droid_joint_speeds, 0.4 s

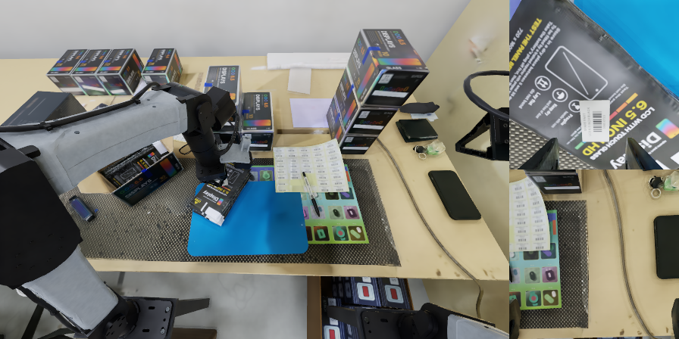R joints -14 78 97 -84 -6 -12, 274 -358 297, 44 1 -90, -1 -100 -1, 98. L joints -27 112 90 -67 4 51, 326 133 84, -2 -6 -100, -98 -21 3, 42. Camera 61 11 560, 52 4 -85, 4 -100 -2

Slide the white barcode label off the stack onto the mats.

[0.00, 0.00, 0.00, 0.00, 0.00, 0.00, 0.00, 0.00, 0.00, -0.02, 0.02, 0.01, -0.01, 0.57]
